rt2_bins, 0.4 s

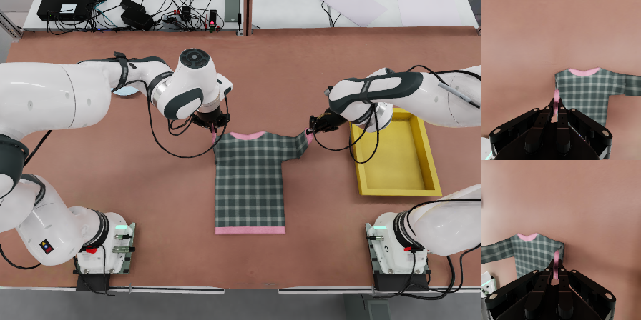R 366 -239 118, -1 45 -89, -1 -89 -45, 11. L 340 127 195, 0 -3 -100, 0 -100 3, 11. Camera -101 26 1038, 36 1 -93, 0 -100 -1

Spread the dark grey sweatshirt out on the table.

0 128 128 129 128 128 128 255 128 100 104 137 128 128 254
